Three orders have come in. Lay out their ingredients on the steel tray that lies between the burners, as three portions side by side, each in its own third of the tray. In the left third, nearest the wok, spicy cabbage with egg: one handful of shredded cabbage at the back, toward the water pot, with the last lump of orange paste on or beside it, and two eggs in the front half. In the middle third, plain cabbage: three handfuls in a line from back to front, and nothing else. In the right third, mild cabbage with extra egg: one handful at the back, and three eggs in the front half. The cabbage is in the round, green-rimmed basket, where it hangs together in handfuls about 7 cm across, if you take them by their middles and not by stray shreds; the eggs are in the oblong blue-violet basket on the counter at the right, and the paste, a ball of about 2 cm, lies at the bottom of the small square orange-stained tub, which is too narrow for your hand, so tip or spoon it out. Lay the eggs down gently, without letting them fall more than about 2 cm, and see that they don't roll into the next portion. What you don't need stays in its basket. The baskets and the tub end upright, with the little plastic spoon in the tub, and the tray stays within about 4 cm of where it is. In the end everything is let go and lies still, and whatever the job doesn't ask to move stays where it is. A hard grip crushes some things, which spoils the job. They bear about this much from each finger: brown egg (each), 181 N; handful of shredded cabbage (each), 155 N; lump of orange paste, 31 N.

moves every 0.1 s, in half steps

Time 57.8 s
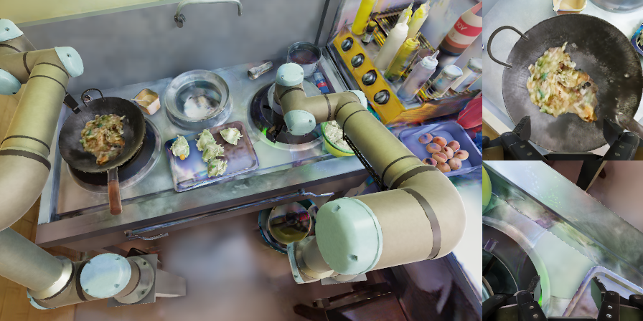C561 R534716394500600500433500426063 L340692411501600500583500444087

R660492478500480500500
R660492478500482500500
R662492478500482500500
R660494476500482500500
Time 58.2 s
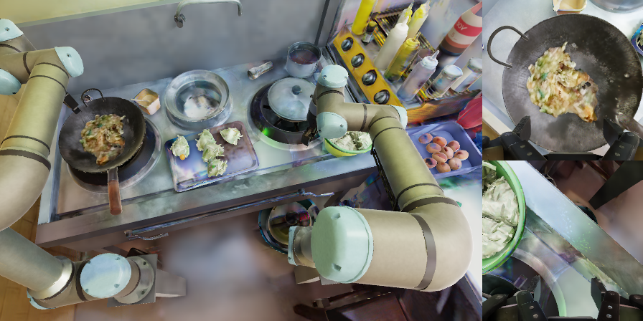C561 R563715390500600500442500418063 L340692411501600500583500444087

R660494476500480500500
R660496476500480500500
R662494478500482500500
R662496478500482502500
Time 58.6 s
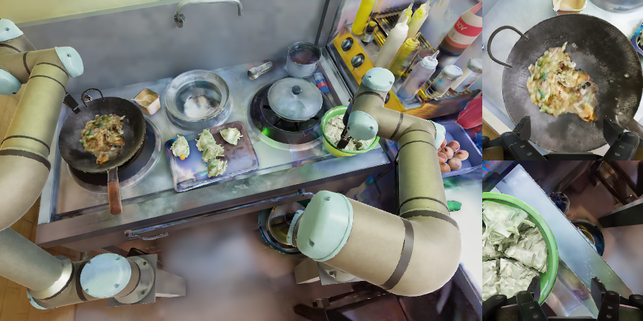C561 R592714386500600500453500412063 L340692411501600500583500444087

R660498478500482502500
R660500478500480500500
R662502478500480500500
R662502478500480500500
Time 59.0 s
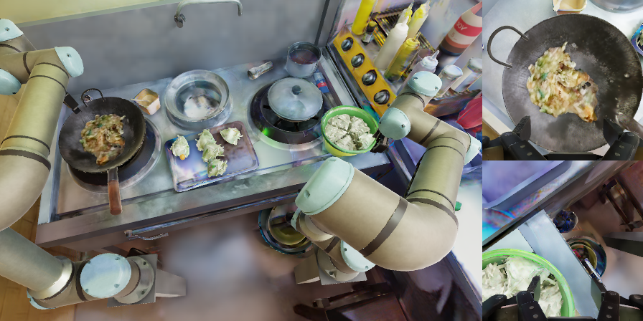C561 R621715382500600500464500407063 L340692411501600500583500444087

R662504478500482500500
R660506480502482498500
R662506480502482498500
R660506480500482500500
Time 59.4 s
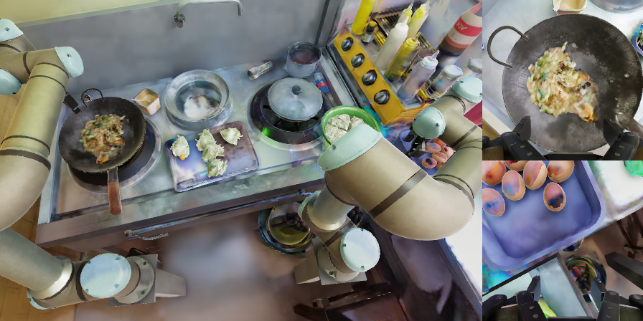C561 R650716378500600500475500403063 L340692411501600500583500444087

R658506480500482500500
R627506484500484500500
R601504486500488500500
R551500493
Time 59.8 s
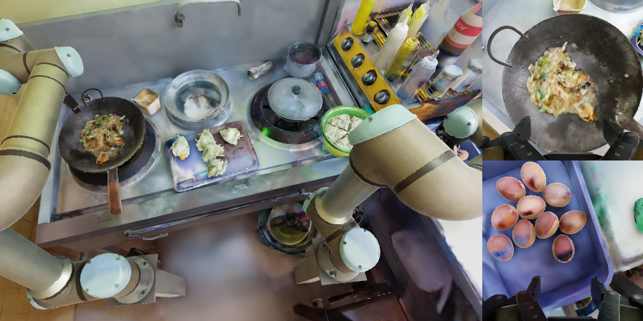C561 R672717375500600500484500401063 L340692411501600500583500444087

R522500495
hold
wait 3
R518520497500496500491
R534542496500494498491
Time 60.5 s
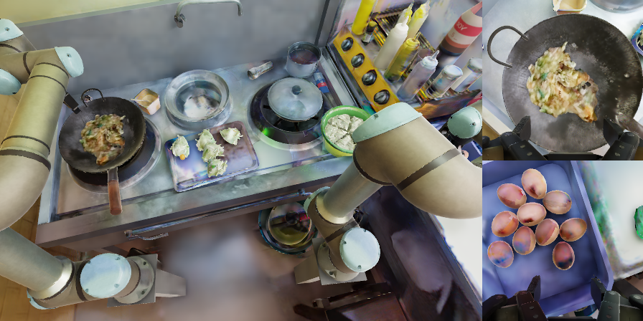C561 R675719375500600500485500401059 L340692411501600500583500444087

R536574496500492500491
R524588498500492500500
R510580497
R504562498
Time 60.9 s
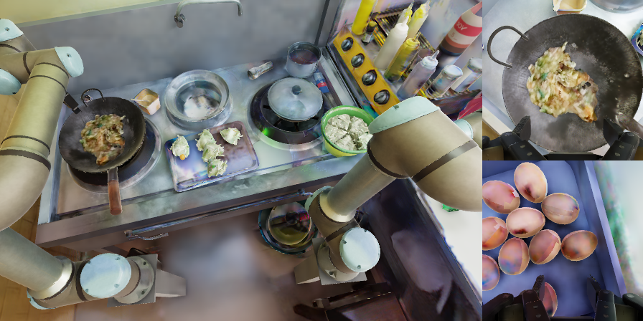C561 R679732374500600500489500401054 L340692411501600500583500444087

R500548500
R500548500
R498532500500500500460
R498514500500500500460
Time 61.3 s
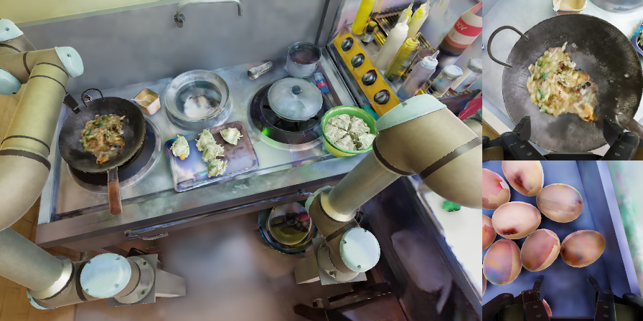C561 R679739374500600500489500401046 L340692411501600500583500444087

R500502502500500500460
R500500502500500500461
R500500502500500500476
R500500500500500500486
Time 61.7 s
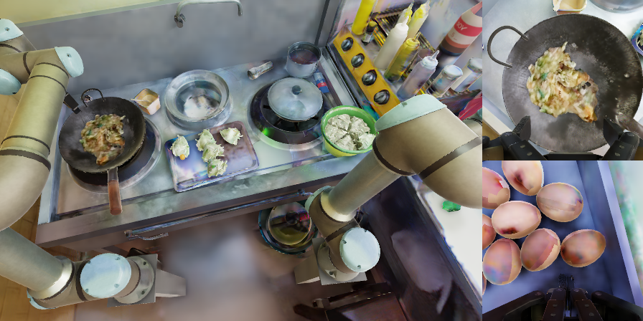C561 R679739374500600500489500401001 L340692411501600500583500444087

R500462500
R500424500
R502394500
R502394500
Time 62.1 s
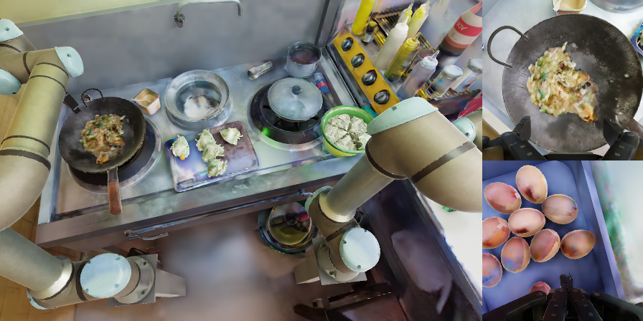C561 R679727374500600500489500401000 L340692411501600500583500444087

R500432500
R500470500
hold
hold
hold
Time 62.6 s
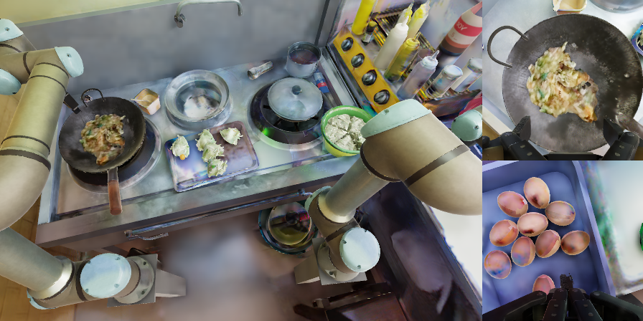C561 R679721374500600500489500401000 L340692411501600500583500444087

R485498513500500500540
R470494526500500500540
R455490539500500500540
R453488539500500500540
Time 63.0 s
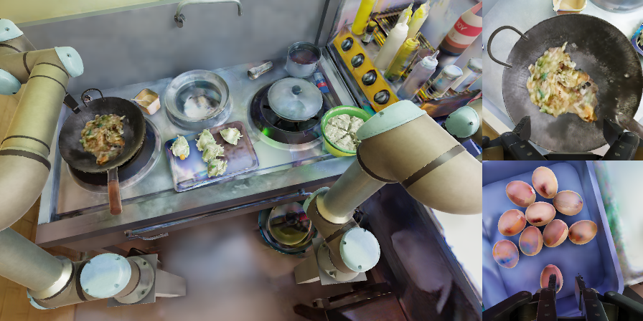C561 R674720379500600500489500401031 L340692411501600500583500444087

R453488539498500500532
R458488537498500500520
R474490524500500500507
R489494509
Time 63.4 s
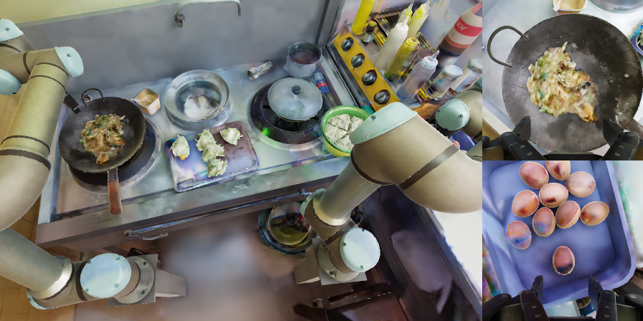C561 R667718384500600500489500401057 L340692411501600500583500444087

hold
hold
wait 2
R512524499
R522548497
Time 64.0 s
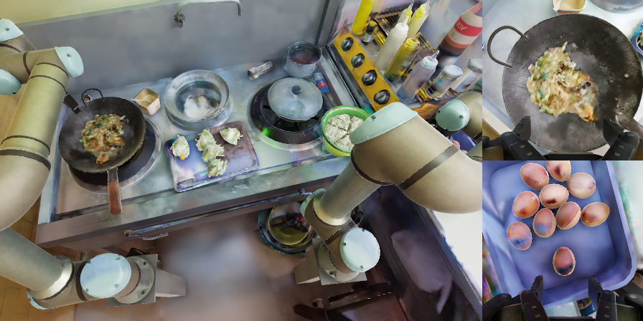C561 R668720384500600500489500401057 L340692411501600500583500444087

R522576497
R512582499
R502574498
R500558498
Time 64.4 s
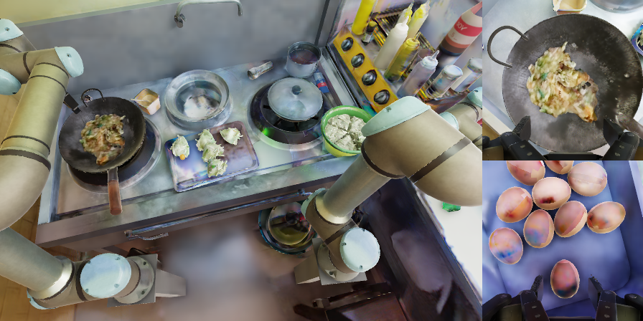C561 R671733384500600500489500401057 L340692411501600500583500444087

R500546500
R500546500
R500530500500502500460
R498514500500502500460
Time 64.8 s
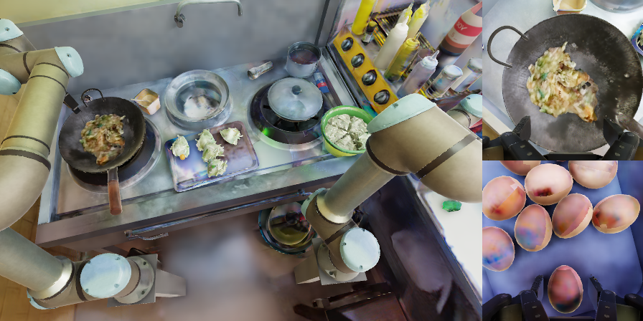C561 R671740384500600500489500401049 L340692411501600500583500444087

R500502500500502500460
R500500500498500500460
R500502500498500500460
R500502500498500500460
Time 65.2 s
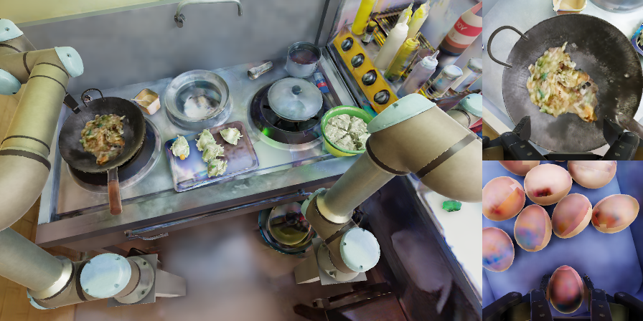C561 R671740384500600500489500401041 L340692411501600500583500444087

R500464500
R500426500
R502392500
R502392502
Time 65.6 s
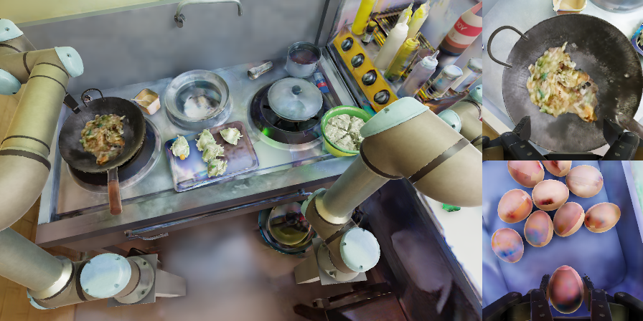C561 R671727384500600499489499401041 L340692411501600500583500444087

R502430500
R502468502
hold
hold
R474496502502498500490
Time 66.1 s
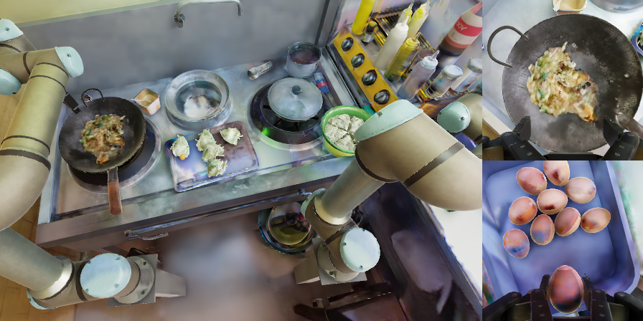C561 R670721384500600499489499401041 L340692411501600500583500444087

R446492505
R397488506502496502490
R375484508500494500490
R353482509500492500490
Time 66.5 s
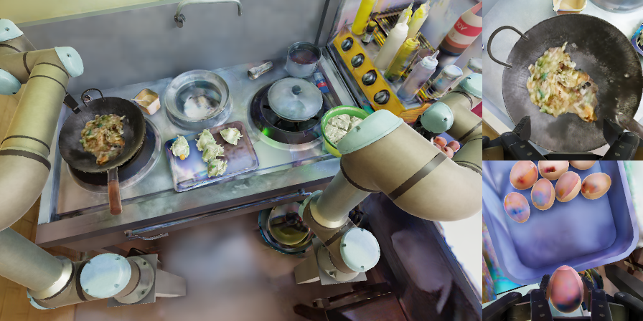C561 R653719385500600500492500400041 L340692411501600500583500444087

R351482511500492500490
R347482508500494500490
R347482508500494500490
R345486508500494500490
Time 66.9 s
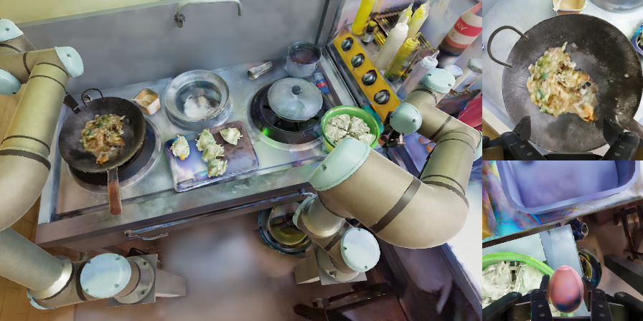C561 R625716387500600500496500400041 L340692411501600500583500444087

R347488508500492500490
R347496508500492500490
R347500508500492500490
R347508508500494500490
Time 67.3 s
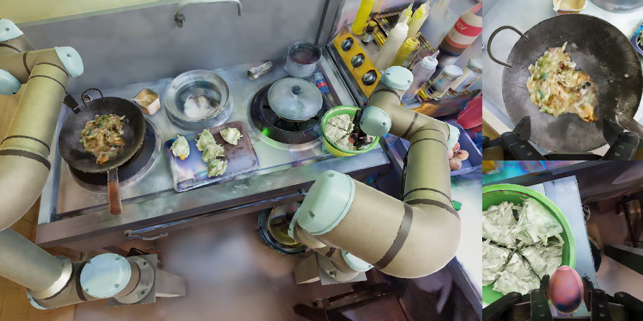C561 R597715389500600500501500400041 L340692411501600500583500444087

R347508508500494500490
R347512508500494500490
R347514508500492500490
R347518508500492500490
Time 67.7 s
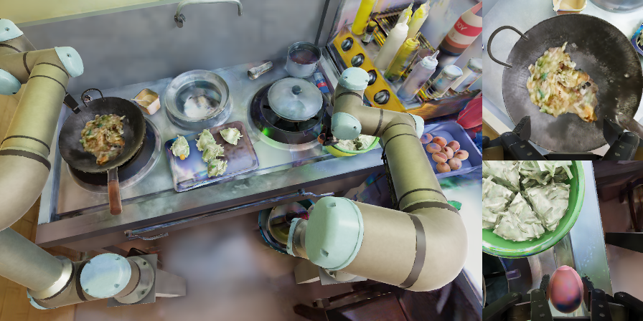C561 R570717390499600500505500400041 L340692411501600500583500444087

R347516508500492500490
R349514510500494500490
R349514510500494500490
R349516510500494498490
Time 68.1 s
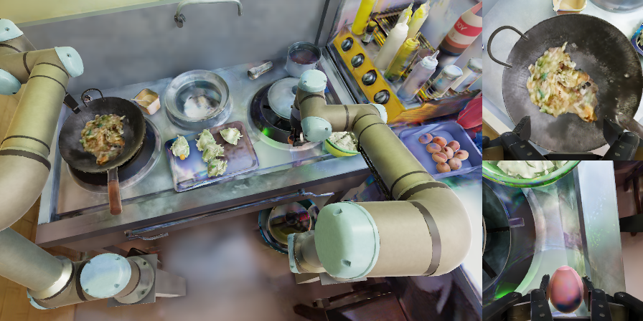C561 R542720392499600500509500400041 L340692411501600500583500444087

R347516510500492498490
R349522510500492500490
R351526511500492500490
R361552509500494500490
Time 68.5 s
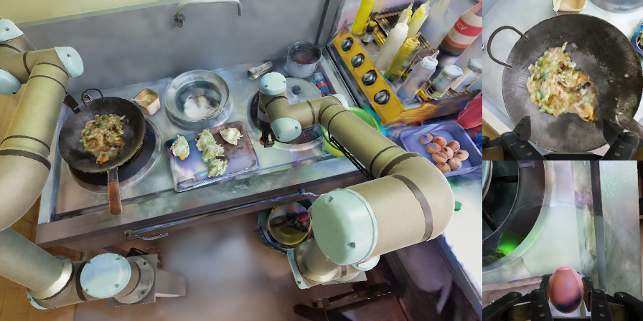C561 R515725394500600500514500401041 L340692411501600500583500444087

R369572508500494500490
R416610505
R452628503
R488624499
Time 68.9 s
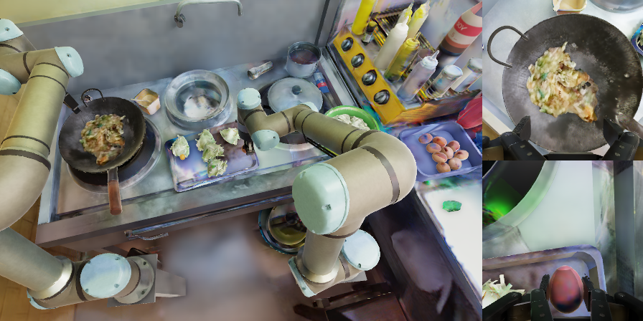C561 R501744395499600500516500401041 L340692411501600500583500444087

R494602500
R500568500
R500552500
R500524498
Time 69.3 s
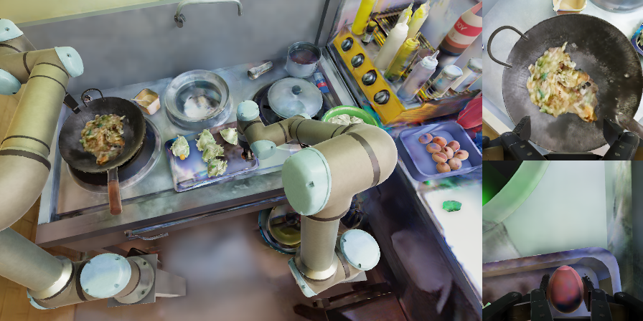C561 R500756395499600500516500401041 L340692411501600500583500444087

R500512498
hold
hold
hold
R500500500500500500514
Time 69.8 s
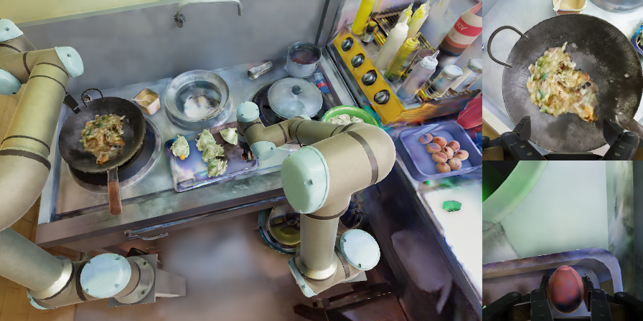C561 R500757395500600500516500401041 L340692411501600500583500444087

R500500500500500500512
R500500500500500500512
R500500500500500500509
R500480500
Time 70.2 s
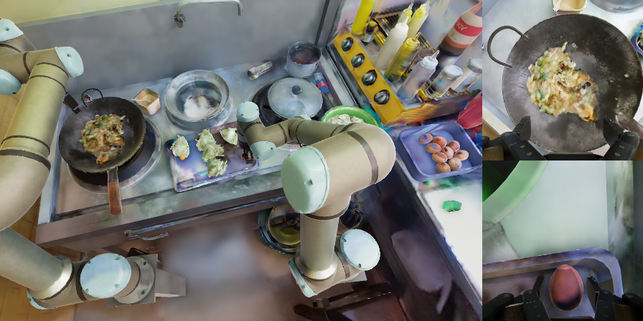C561 R500757394500600500516500401053 L340692411501600500583500444087

R500458500500500498500
R500410502
R500380502
R524360502502510500511
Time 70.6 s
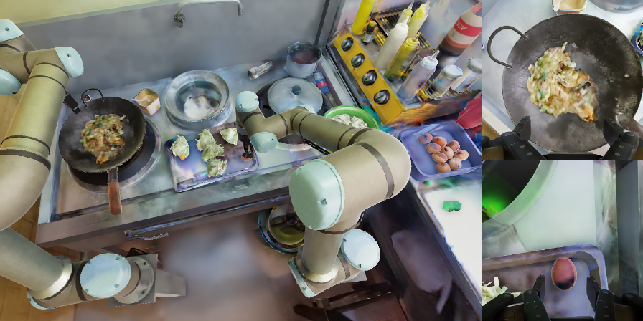C561 R501742394500600500515500401053 L340692411501600500583500444087

R548362501502522500511
R598390500502530500511
R626420500500530500500
R652458498500530500500
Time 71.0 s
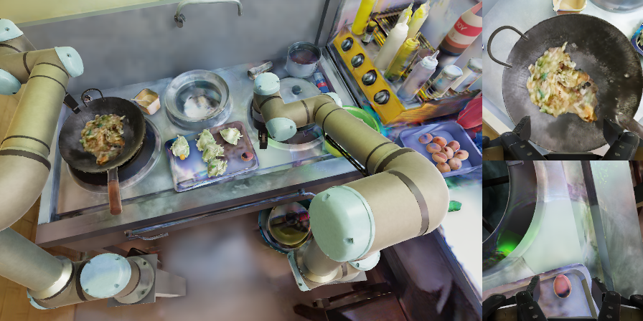C561 R518723394500600500498500400064 L340692411501600500583500444087

R654472498500530500500
R659484496500530500500
R659484494500530500500
R659486494500530500500
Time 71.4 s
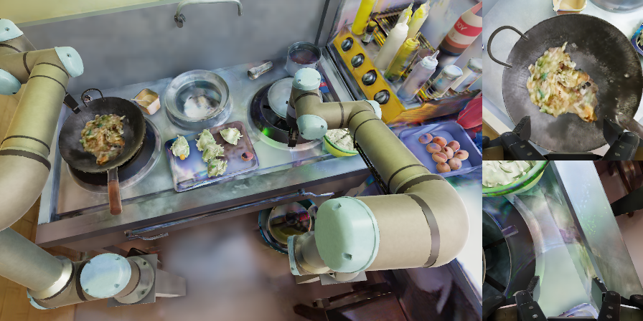C561 R546720393500600500480500402064 L340692411501600500583500444087

R659486494500530500500
R659486496500530500500
R657486496500530500500
R657488496500530500500
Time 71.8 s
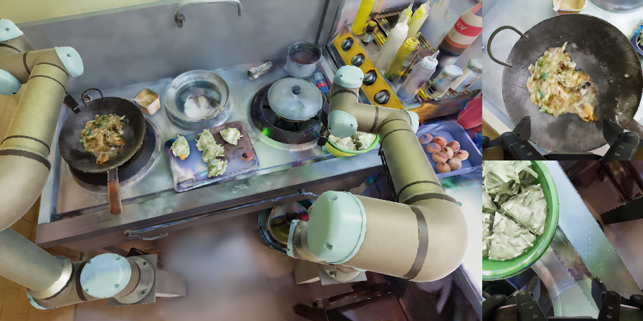C561 R575718393500600500461500408064 L340692411501600500583500444087

R657488496500530500500
R658490498500530500500
R658488504500528500500
R660492510500528500500
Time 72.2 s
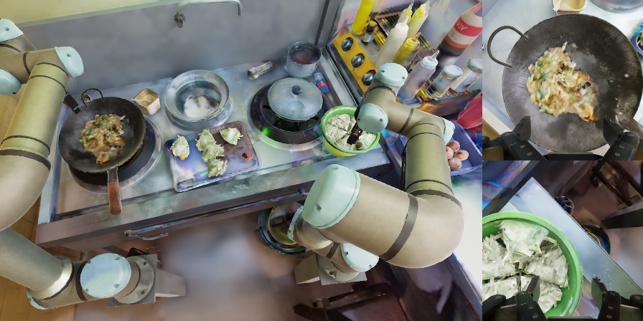C561 R603716392500600500445500416064 L340692411501600500583500444087

R657494514500530500500
R659498520500530500500
R657500526502530500500
R656502532502530500500
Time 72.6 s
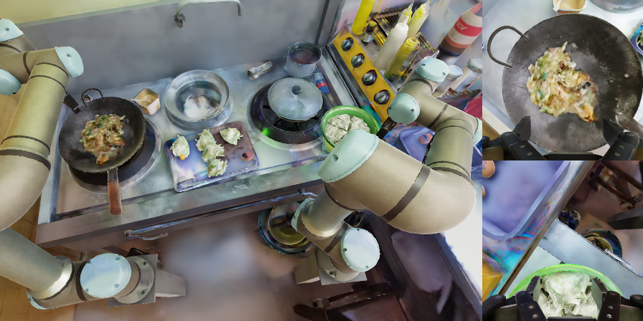C561 R632716396500600500430500428064 L340692411501600500583500444087

R656502532500530500500
R656502534500530500500
R656504532500530500500
R654504530500530500500
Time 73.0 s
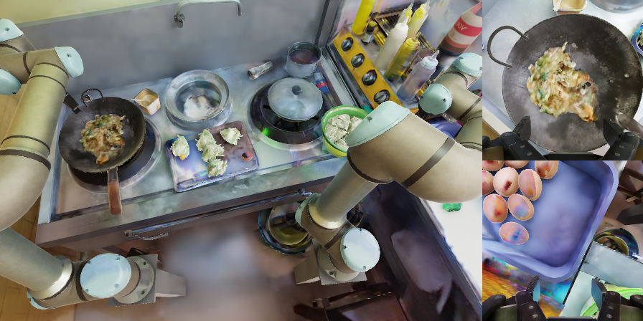C561 R660717402500600500418500443064 L340692411501600500583500444087

R650504530500528500500
R623502524500524500500
R597502520500518500500
R550502509500510500500
